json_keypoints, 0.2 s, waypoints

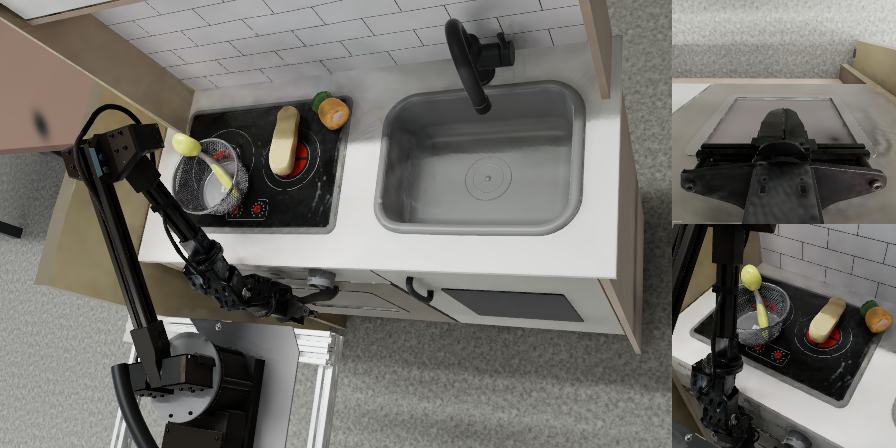R 116 17 -161, 2 -3 -100, 3 100 -3, 0. Camera -17 -503 700, 27 46 -84, 11 -89 -45
{"arm": {"points": [113.1, 20.2, -41.4, 115.5, 7.1, -161.1, 116.2, 27.1, -161.6]}}

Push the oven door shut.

{"arm": {"points": [109.3, 21.8, -19.6, 106.1, 7.6, -139.2, 106.7, 27.6, -139.9]}}
